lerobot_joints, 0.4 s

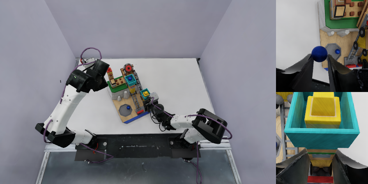R joints 54 81 18 48 27 7, 264 -61 94, 88 44 -21, 45 -89 1, 31. L joints -32 78 102 -82 -29 -50, 254 208 312, 64 16 -75, 39 -91 14, 26. Camera -173 14 950, 51 -2 -86, -1 -100 1
{"right_j1.pos": 53.8, "right_j2.pos": 80.6, "right_j3.pos": 17.6, "right_j4.pos": 48.2, "right_j5.pos": 26.8, "right_j6.pos": 6.8, "right_grip.pos": 35, "left_j1.pos": -31.7, "left_j2.pos": 78.4, "left_j3.pos": 102.2, "left_j4.pos": -81.9, "left_j5.pos": -28.6, "left_j6.pos": -50.4, "left_grip.pos": 29}

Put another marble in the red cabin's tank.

{"right_j1.pos": 53.8, "right_j2.pos": 80.6, "right_j3.pos": 17.6, "right_j4.pos": 48.2, "right_j5.pos": 26.8, "right_j6.pos": 6.8, "right_grip.pos": 19, "left_j1.pos": -34.6, "left_j2.pos": 86.7, "left_j3.pos": 115.8, "left_j4.pos": -84.0, "left_j5.pos": -23.2, "left_j6.pos": -39.3, "left_grip.pos": 14}
